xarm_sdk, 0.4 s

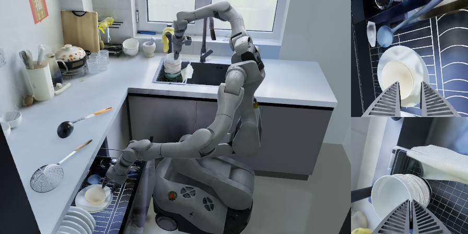R 364 -607 88, 21 -39 -90, -43 79 -44, 2. L 414 510 -164, 48 0 -88, -88 -1 -48, 41. Base. Camera -247 1573 1109, 22 -79 -56, -96 -27 0
right.set_servo_cartesian([363.9, -607.1, 88.1, -154.0, 0.0, -151.6])
right.set_gripper_position(16)
left.set_servo_cartesian([414.3, 510.3, -163.7, -151.4, -0.3, -89.4])
left.set_gripper_position(293)
base.move(0.0, 0.0, 0.0)

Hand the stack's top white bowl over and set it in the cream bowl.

right.set_servo_cartesian([364.1, -607.1, 88.1, -154.0, -0.1, -151.6])
right.set_gripper_position(0)
left.set_servo_cartesian([412.2, 513.0, -161.3, -151.5, -0.1, -89.1])
left.set_gripper_position(300)
base.move(-0.2, 0.0, 0.0)
